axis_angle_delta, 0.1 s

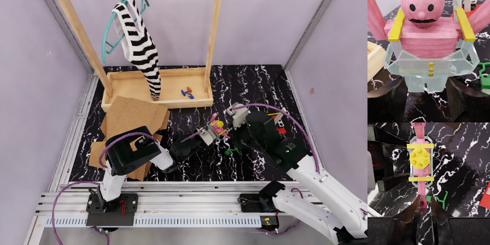R 216 -157 188, 65 44 -62, 59 -80 5, 15. L 283 -106 91, 61 -79 -3, -77 -59 -26, 54. Camera -118 7 853, 51 2 -86, 0 -100 -2

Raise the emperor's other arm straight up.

right position: 0.9 0.7 1.2; rotation: -0.58 0.81 -0.09 5.7; gripper: 0.9
left position: -0.3 -0.2 -0.2; rotation: 0.55 -0.05 -0.83 0.6; gripper: 1.4
